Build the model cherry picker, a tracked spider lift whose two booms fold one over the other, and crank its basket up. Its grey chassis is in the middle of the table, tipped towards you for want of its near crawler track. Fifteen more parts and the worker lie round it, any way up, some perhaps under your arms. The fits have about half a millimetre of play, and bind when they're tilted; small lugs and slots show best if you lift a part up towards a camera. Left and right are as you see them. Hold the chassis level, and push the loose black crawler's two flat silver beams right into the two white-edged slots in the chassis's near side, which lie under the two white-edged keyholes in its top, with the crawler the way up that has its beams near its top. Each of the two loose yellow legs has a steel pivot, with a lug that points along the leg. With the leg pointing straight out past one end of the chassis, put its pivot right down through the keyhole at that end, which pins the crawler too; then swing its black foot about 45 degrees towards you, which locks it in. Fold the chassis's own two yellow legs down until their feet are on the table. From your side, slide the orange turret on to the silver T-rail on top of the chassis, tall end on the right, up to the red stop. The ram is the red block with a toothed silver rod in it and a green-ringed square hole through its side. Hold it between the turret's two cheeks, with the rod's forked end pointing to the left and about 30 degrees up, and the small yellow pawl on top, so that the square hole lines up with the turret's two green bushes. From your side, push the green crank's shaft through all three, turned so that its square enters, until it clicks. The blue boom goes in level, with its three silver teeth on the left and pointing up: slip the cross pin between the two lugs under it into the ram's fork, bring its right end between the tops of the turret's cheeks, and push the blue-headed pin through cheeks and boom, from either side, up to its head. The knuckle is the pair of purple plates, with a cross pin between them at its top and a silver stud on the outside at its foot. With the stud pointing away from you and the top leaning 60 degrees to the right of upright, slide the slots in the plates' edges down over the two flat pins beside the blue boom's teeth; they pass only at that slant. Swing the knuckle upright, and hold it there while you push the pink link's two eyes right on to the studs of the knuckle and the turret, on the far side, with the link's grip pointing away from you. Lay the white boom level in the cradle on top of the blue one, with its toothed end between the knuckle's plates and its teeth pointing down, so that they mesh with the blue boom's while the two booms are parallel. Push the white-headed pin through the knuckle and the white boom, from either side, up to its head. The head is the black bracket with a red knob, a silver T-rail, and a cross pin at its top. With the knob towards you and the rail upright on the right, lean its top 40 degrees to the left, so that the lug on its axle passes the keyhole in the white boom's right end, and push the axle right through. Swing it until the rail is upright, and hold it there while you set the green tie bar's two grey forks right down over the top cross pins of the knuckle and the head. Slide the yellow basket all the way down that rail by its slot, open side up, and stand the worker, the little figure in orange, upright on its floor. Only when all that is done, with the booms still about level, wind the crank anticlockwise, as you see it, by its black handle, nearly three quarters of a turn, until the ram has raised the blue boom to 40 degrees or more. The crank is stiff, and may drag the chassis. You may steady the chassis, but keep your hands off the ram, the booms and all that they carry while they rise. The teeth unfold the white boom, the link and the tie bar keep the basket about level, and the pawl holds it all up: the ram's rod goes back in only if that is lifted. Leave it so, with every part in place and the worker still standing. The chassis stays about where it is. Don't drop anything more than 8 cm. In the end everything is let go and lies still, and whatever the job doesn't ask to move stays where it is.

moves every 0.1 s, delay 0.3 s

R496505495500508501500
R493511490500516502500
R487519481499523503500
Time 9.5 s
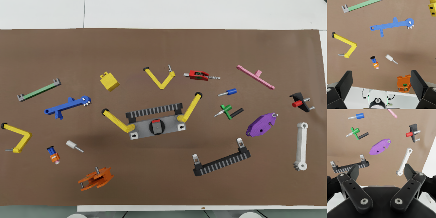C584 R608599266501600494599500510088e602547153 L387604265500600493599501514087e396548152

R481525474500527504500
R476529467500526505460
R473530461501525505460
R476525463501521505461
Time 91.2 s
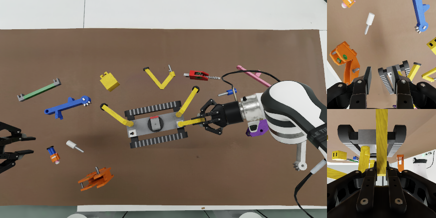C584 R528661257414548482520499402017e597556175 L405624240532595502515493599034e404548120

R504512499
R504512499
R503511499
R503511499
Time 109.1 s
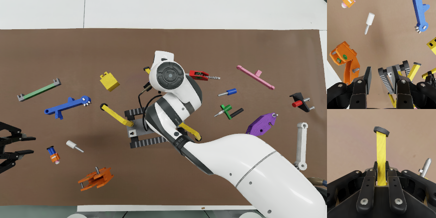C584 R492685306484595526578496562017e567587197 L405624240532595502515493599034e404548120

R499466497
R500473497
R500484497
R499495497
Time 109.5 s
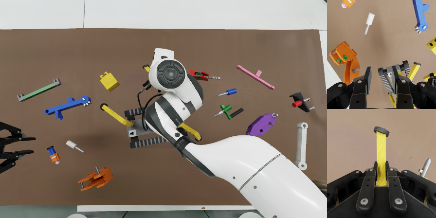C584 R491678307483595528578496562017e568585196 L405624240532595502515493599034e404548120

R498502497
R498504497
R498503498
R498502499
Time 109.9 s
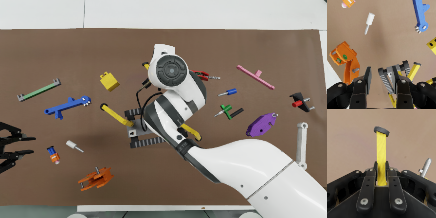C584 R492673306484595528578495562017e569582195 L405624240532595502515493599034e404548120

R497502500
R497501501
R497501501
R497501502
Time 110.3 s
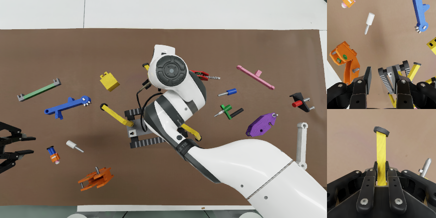C584 R492674306484595527578496562017e569582195 L405624240532595502515493599034e404548120

R498501502
R498501503
R498501503
R499501503
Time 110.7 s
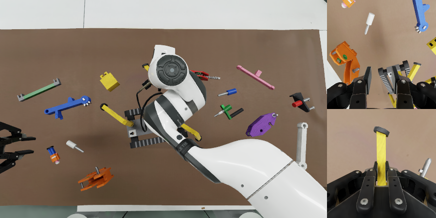C584 R491674305483595526578497562017e569582195 L405624240532595502515493599034e404548120

R499501503
R499501502
hold
hold
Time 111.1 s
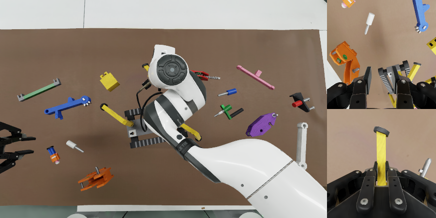C584 R491674305483595526578497562017e569582195 L405624240532595502515493599034e404548120

hold
hold
hold
R500485499 L502499501503507499500
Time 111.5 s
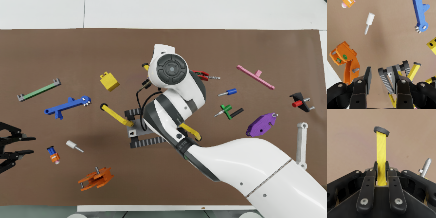C584 R491674306483595526578497562017e569583195 L405624240532595502515493599034e403548120

R500470498499502501490 L504498501506515498500
R500457495496506503490 L506497502507519498500
R502448492494510505490 L506497502507520498500
R504449490493511506490 L506497502506518498500
R506449487492514507490 L507496502507519498500
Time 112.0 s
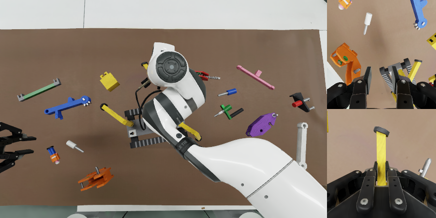C584 R490670306482595525579499561017e569582195 L406623240534594503526488596034e403548120

R507451484490517508490 L507496503507520498500
R507460484491516507490 L507496503506517499500
R507460481490517507490 L508495504506518499500
R506459478488519507490 L509493505507520498500
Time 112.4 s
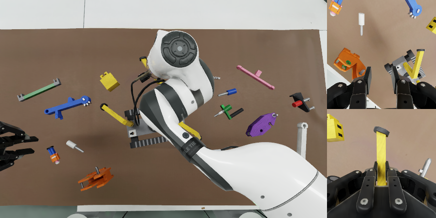C584 R490655304477595519585510552017e571579193 L408623240536593503544480588034e401548120

R506467481490516505490 L507493505506516498500
R507465478489517505490 L508492506506518498500
R507464475487519506490 L509491507507520498500
R508464470485522507490 L512490507509523498500
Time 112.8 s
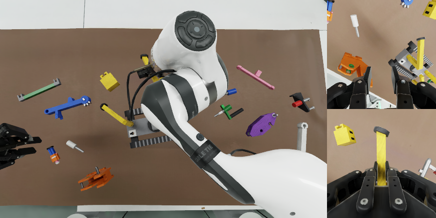C584 R490643300472595513590522537017e573575191 L410622240538593503559474576034e400548119

R510462467484523507490 L514489508509525498500
R511465464483523506490 L515489508509526498500
R512470460482523505490 L516489509509526498500
R513476458481524504490 L516489509509526498500
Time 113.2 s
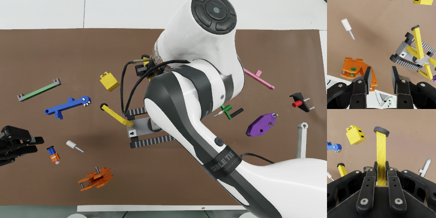C584 R489633294465594505592534518017e576571189 L413620240540592503573466559034e399548119

R514481456481524503490 L516489509509526498500
R515485455480524502490 L516489509509526498500
R516487454480523502490 L517490510508526497500
R516490455479523501490 L518490510508526497500
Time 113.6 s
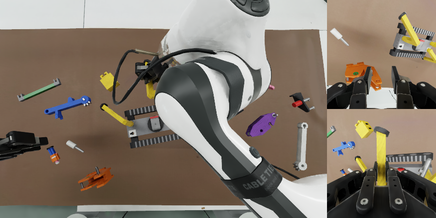C584 R489623284458591496590542492017e579566185 L418617241542590504585459533034e397548119

R517493455479523501490 L518490511508527498500
R517496456478523500490 L518490511508527498500
R517499457478523499490 L519490511508527498500
R517502459478522498490 L519490510508527497500
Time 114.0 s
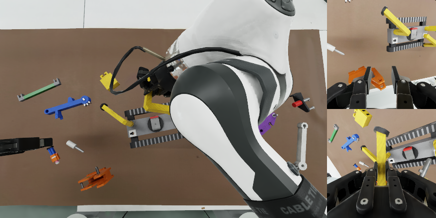C584 R489618274452586486584542467017e582562180 L423614242545589504589454505034e395548120

R516503460477522497490 L520490510508526497500
R516506463477522497490 L520490510508526497500
R516507465477522496490 L520490510508526498500
R516509468476521496490 L520490510508527498500
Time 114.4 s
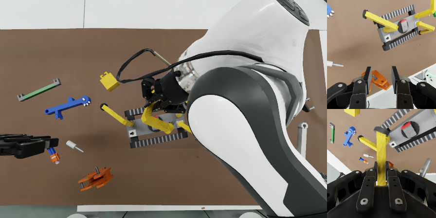C584 R490617264446581476576534444017e584558176 L429611243548587503585454476034e394548122

R516510470476521495490 L520490510509527497500
R516515473476520495490 L521490511509527497500
R516519475476519494490 L521490511509526497500
R516516480483514495490 L521491511509526497500
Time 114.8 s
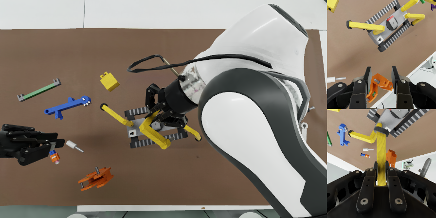C584 R490618256442575468565518426017e586556173 L435608244551586501574456449034e393547124

R515512486489510495490 L521491510509526497500
R513506490494507496490 L521491510509526497500
R512503492496506496490 L521491510509526497500
R512503492497506496490 L522491511509526497500
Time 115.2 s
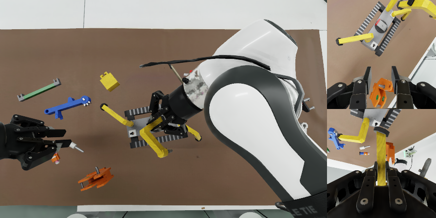C584 R491622252439569461556503417017e587556173 L441606245554584499557462427034e393547127

R513503492497506496490 L522492511510526497500
R512503492498505497490 L522493511510526496500
R509504493499503498490 L522493510510526496500
R505504496 L521493510510526496500
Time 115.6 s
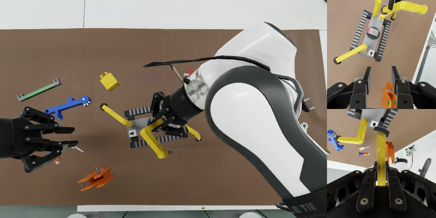C584 R492622251439569461554501416017e587556172 L447603246556583496535472411034e393547130

R501504499 L521493510510526496500
R498504501 L522494510510526496500
R497502503 L522494510510526496500
R497501503 L522495510511525495500
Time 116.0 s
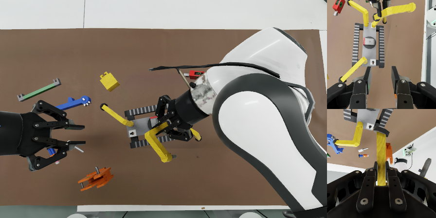C584 R495622249440570462552499414017e588554169 L454600247559581493510484402034e393547134

R497500502 L522495510511525495500
R497500502 L521496509511525495500
R497500502 L520496508511525495500
R497500502 L520497508511525495500
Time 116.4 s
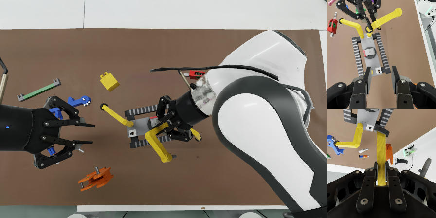C584 R495623249439570463551499414017e588554169 L460598247561579490485498401034e394547137

R497500502 L520498508511525495500
R498500502 L520499508511525494500
R498500502 L520499508511525494500
R498500502 L519500508512525494500
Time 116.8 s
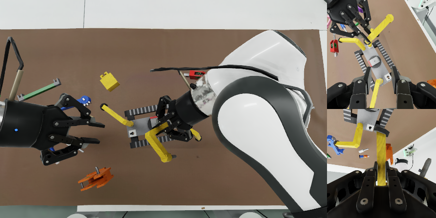C584 R495623249439570463551499414017e588554169 L465597248563577486463514408034e395547141

R499500502 L519501508512525494500
R499500502 L519502507512525493500
R499501502 L518502506511525493500
L518504506511524493500
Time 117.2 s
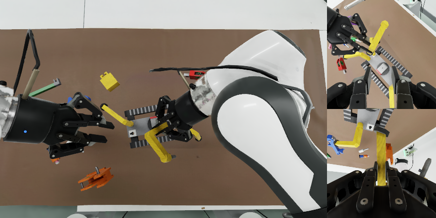C584 R494622249439570463551499414017e588554169 L470596248564574482444530423034e396547144

L518505505511524493500
L520510503507519495500
L520513502503513497500
L519515501500508499500
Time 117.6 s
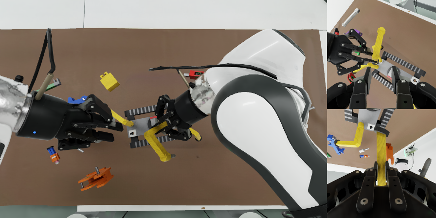C584 R494623250439570463551499414017e588554170 L475597248566572478431545443034e398547147

L517514501499506500500
L515513502499505500500
L513512503499504500500
L513512503
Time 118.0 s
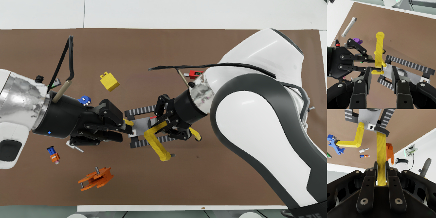C584 R494623250439570463551499414017e588554170 L479600247566571474428549452034e399548149

L512512504
L513513504500502500500
L512512504
L510511504
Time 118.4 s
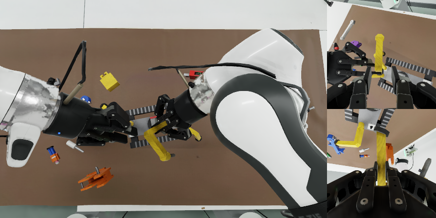C584 R494623250439570463552499414017e588554170 L481601246565571472426549454034e400548150

L508509504
L506508505
L506508505
L505507505
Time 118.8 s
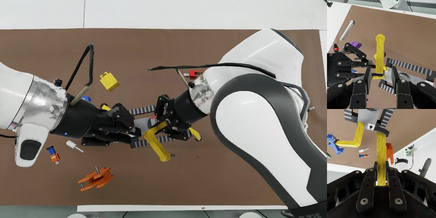C584 R494623250439570462552499414017e588554170 L483602245565571472426550455034e400548151

L504505504
L502501503
L500498503
L499496502
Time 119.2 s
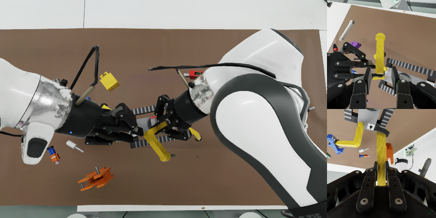C584 R494623250439570462552499414017e588554170 L484605246565570471426550455034e401548152

L499496502
L498498501
hold
L498501499
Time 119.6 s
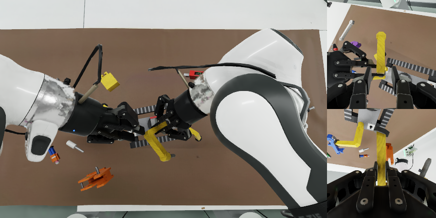C584 R494623250439570462552499414017e588554170 L485604247565571472426550455034e401548153

L498501499
L499501498
L499500498
L499500498
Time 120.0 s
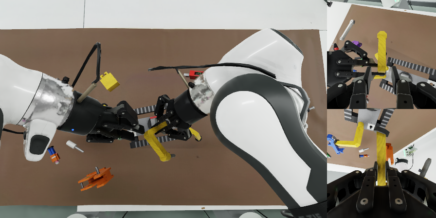C584 R494623250439570462552499414017e588554170 L485604247565571472426550455034e401548153

L499500498
hold
hold
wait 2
L503502499
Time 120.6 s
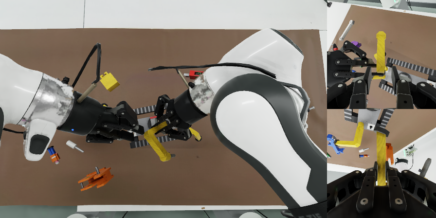C584 R494623250439570462552499414017e588554170 L484604246565570471426550455034e402548153

L506506498
L509508497500501500500
L510511497
L510513498
L510513498
L510513498
L511513498
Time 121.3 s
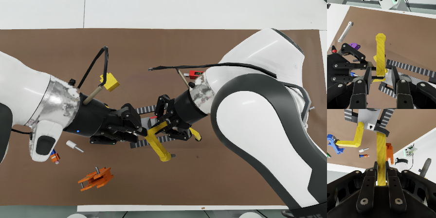C584 R494623250439570462552499414017e588554170 L487606245564570469425549456034e402549153

L509511499
L509510498
L509510498
L509509498
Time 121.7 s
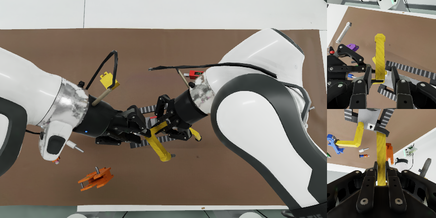C584 R494623250439570462552499414017e588554170 L489609244563571468424548456034e403549154

L509510498
L510510497
L510510498
L508509498
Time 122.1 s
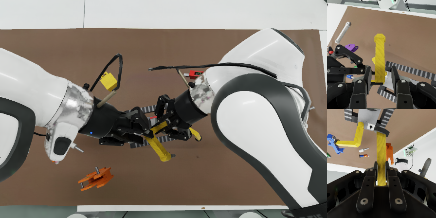C584 R494623250439570462552499414017e588554170 L490610244563571468424548456034e403549154

L506507499
L505506500
L505505500
L505504500
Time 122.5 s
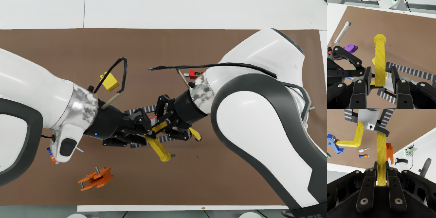C584 R494623250439570462552499414017e588554170 L491612243563571468424548456034e404549154

L503504499
L501502498
L499500498
L497498499
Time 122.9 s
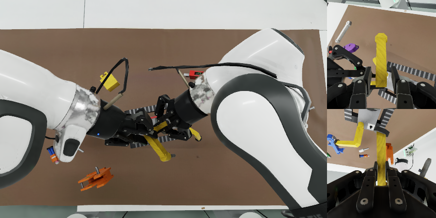C584 R494623250439570462552499414017e588554170 L493613244564571470425549455034e404549154

L497496498
L498496498
L499497497
L500499498
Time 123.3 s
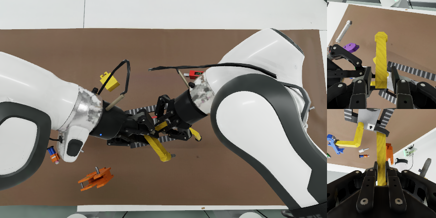C584 R494623250439570462552499414017e588554170 L493614244564570470425550455034e404549154

hold
hold
hold
L500501501500500501466
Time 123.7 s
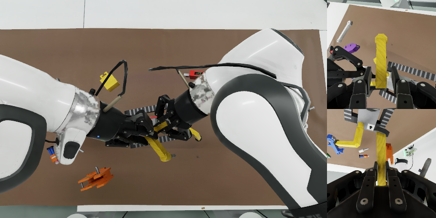C584 R494623250439570462552499414017e588554170 L492613243565570471426550456034e403549153

L500500501500500501466
L500500501500500501467
L500501501500500501483
L500501501500500501484
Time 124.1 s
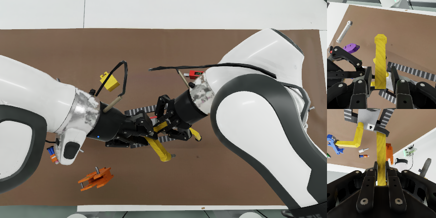C584 R494623250439570462552499414017e588554170 L492613243565570471426550456017e403549153

L500501501500500501484
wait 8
R500500500500500500514
R500500500500500500514
R500500500500500500514
R500500500500500500508
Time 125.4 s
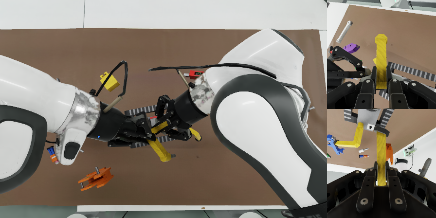C584 R494623250439570462552499414017e588554170 L492613243565570471426550456016e403549153

L502499501
L502498501
L502498501
L501498501
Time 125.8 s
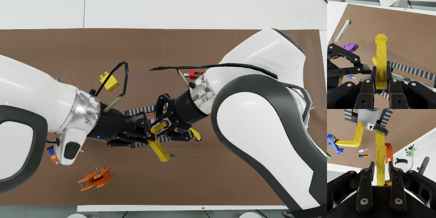C584 R494622250439570463552499414031e588554170 L492613243564571471425549456016e403549153

hold
hold
hold
R505494505
R511487509
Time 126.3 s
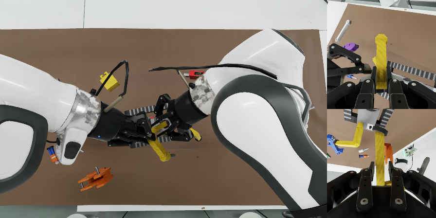C584 R495623250439570462552499414031e588554170 L492613243564571471425549456016e403549153

R520476514
R526467517
R522470514
R528475513503502497500
R533481511506503495500
R539482510508504493500
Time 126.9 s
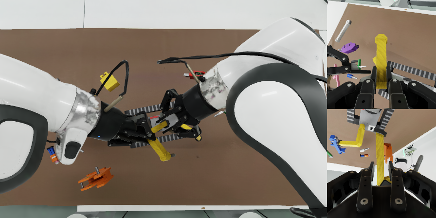C584 R501616253439570463551499414031e589554169 L492613243564571471425549456016e403549153

R545486505508505493500 L498496500499496501490
R549491501507506492500 L496492500499492503490
R551498497506507492500 L494488500499489505490
R538501496505506494500 L493488499500491504490
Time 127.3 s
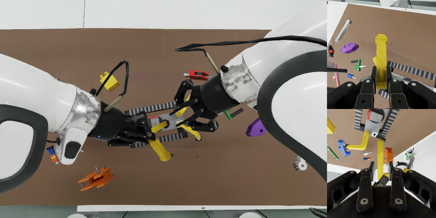C584 R511612258442576471549503413031e592552166 L492613243564571471425549455016e403549153

R537504496504506495500 L489489496500490506490
R539507496504506495500 L485492496500488507490
R545508496504506494500 L483494495500486508490
R537506497503505495500 L484497494501489507490
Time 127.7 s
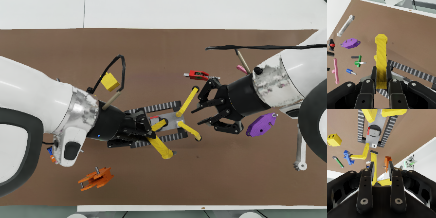C584 R524611258446581478544505410031e595549159 L492610244564572474428545446016e403548151

R538506496503505496500 L482499492501489507490
R540507496504505495500 L480501492500488507490
R545510496504505495500 L477502492500486508490
R536507495503504496500 L480502492501489506490
